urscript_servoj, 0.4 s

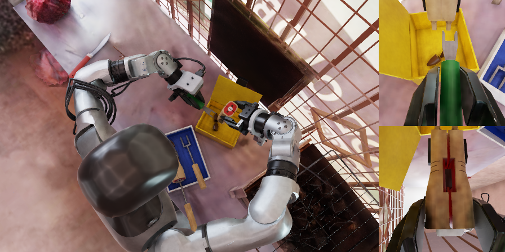R joints -121 -44 117 25 -91 10 -60, 307 29 182, -16 75 -64, -98 -21 0, 42. L joints -41 73 -24 -11 -43 30 -58, 277 110 106, 18 -77 -61, -97 -23 0, 18. Camera 89 -77 867, 16 20 -97, 78 -63 0
servoj([-2.1110, -0.7694, 2.0507, 0.4423, -1.5904, 0.1680, -1.0404]) # right
rq_move(125) # right
servoj([-0.7200, 1.2655, -0.4134, -0.1940, -0.7438, 0.5182, -1.0062]) # left
rq_move(199) # left

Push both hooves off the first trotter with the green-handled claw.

rq_move(255) # right
servoj([-0.2918, 1.3988, -0.1703, -0.2308, -0.8957, 0.3958, -0.7795]) # left
rq_move(255) # left
